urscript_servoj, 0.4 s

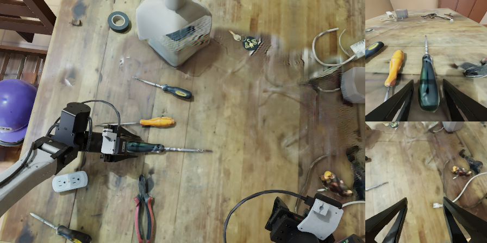R joints -37 87 68 -35 -13 -18, 337 -442 172, 58 -16 -80, -27 -96 0, 67. L joints -15 137 86 -6 59 53, 448 -39 23, 5 -90 -44, -100 -5 -2, 55. Camera 385 -163 744, 21 -1 -98, 11 -99 4
servoj([-0.6544, 1.5258, 1.1789, -0.6113, -0.2330, -0.3135]) # right
rq_move(80) # right
servoj([-0.2643, 2.3903, 1.5031, -0.1037, 1.0216, 0.9331]) # left
rq_move(113) # left

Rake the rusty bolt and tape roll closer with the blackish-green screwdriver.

rq_move(78) # right
servoj([-0.2692, 2.4018, 1.4883, -0.0722, 1.0037, 0.9064]) # left
rq_move(116) # left
